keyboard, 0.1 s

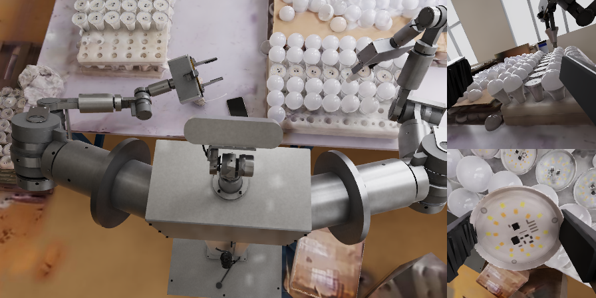R 498 1091 718, -26 96 7, 91 22 36, 61. L -28 1131 740, 95 -16 26, 30 31 -90, 69. Camera 1370, 0 94 35, 100 0 0

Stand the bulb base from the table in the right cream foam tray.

R> d26 f5 s11 q2 l1 x5
